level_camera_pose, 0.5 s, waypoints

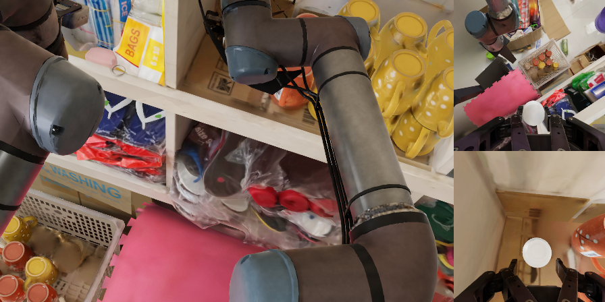R 94 802 690, 8 94 34, 97 0 -24, 69. L -198 643 405, 0 100 0, -61 0 79, 37. Camera 854, 7 88 47, 100 -8 0
R524700422508594534597500476069 L450661351500600500439500579037

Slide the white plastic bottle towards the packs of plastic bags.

R525701428508594534597500476070 L450661351500600500439500579000
